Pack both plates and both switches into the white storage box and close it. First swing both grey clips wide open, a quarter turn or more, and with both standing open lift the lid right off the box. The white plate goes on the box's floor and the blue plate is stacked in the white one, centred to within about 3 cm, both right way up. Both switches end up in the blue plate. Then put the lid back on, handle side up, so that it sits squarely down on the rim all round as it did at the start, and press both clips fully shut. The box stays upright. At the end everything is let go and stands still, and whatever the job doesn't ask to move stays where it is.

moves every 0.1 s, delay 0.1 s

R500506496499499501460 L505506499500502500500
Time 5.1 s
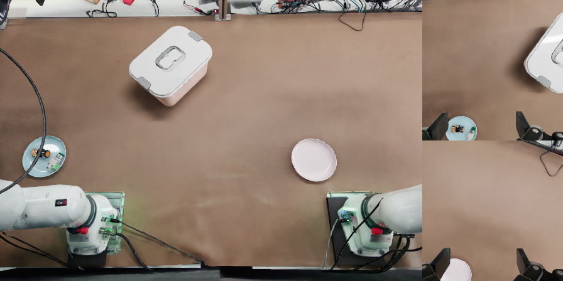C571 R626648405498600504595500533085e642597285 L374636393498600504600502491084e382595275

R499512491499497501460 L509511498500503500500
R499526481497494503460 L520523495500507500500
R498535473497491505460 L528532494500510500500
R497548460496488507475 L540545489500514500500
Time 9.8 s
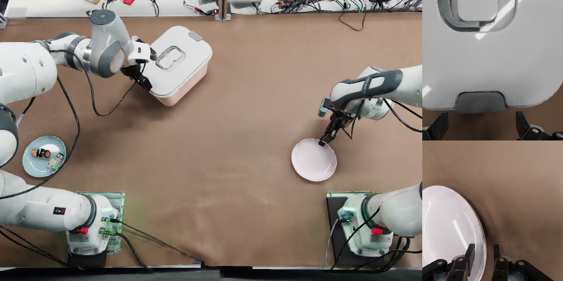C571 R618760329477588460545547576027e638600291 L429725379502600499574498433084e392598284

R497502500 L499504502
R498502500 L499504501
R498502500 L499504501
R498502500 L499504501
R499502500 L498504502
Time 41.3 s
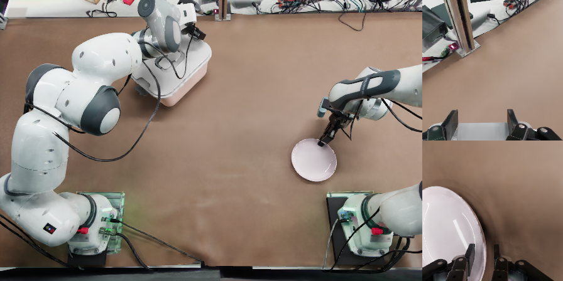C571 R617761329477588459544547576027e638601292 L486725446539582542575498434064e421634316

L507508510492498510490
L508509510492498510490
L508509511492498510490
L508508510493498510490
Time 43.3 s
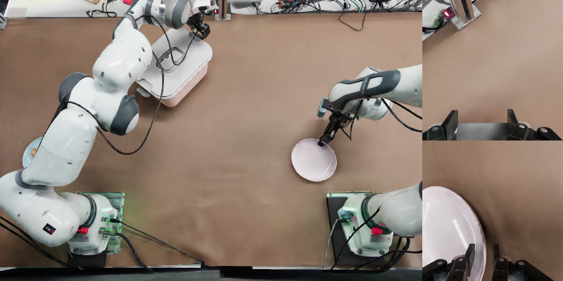C571 R617761329477588459544547576027e638601292 L487728447518596520578498437064e424658325

L503499504503502500490
L503499504503502500490
L503499504503502500490e500502500
L503499504503502500519
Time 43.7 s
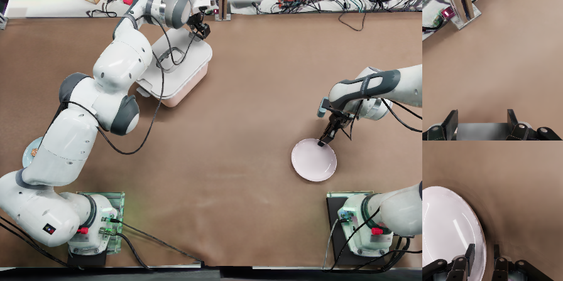C571 R617761329477588459544547576027e638601292 L487728447518596520578498437064e424659326

L503499504503502500519
L503499504503502500519
L504496505503502500509
L505490505503503500500
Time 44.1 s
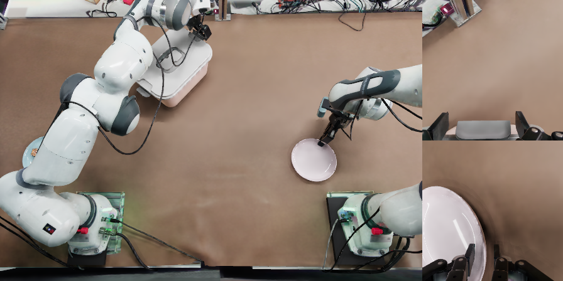C571 R617761329477588459544547576027e638601292 L487731447517597519578498438083e424660326

L505487504503503499500
L505489503502502499500
L503493501
L502496498
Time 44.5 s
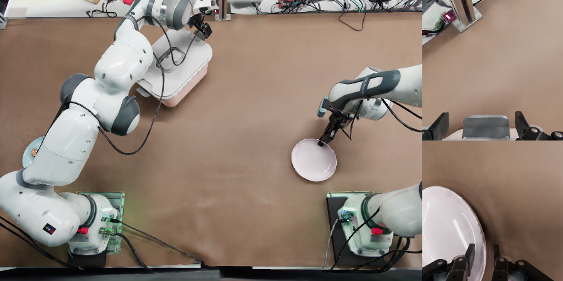C571 R617761329477588459544547576027e638601292 L488729449518596522578500437083e424660326

L501498498
L500499497
L499500498
L499500498
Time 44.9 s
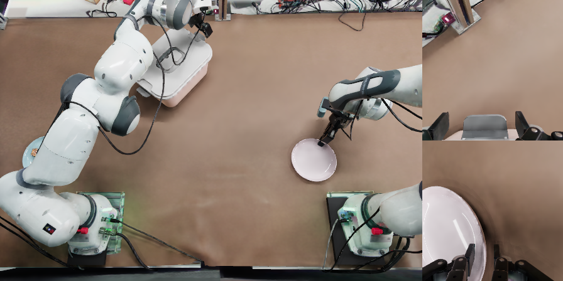C571 R617761329477588459544547576027e638601292 L489728449518596522577500436083e424660326

L498499498
L498499498
L498499498
L498500498
L499500498
L499501498
L499501498
L499501498
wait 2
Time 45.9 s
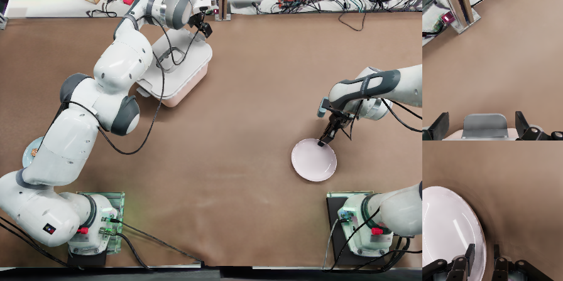C571 R617761329477588459544547576027e638601292 L488728449519596522577500436083e424660326

hold
hold
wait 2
L500493499502500499500
L499485499505500497500
